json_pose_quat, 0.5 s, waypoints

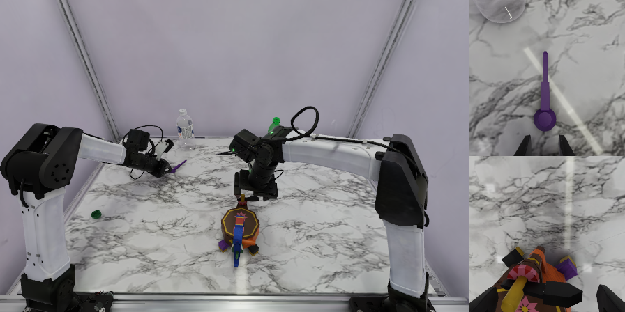R 281 -55 119, 18 16 -97, 0 -99 -16, 78. L 489 267 38, 56 -37 -74, -55 -84 0, 25. Camera -174 1 659, 77 -1 -64, 0 -100 1
{"right": {"position": [0.281, -0.055, 0.119], "rotation": [0.079, -0.993, 0.006, -0.090], "gripper": 0.078}, "left": {"position": [0.489, 0.267, 0.038], "rotation": [0.103, 0.895, -0.266, 0.344], "gripper": 0.025}}

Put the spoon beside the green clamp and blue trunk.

{"right": {"gripper": 0.079}, "left": {"position": [0.498, 0.263, 0.048], "rotation": [0.110, 0.884, -0.276, 0.362], "gripper": 0.026}}
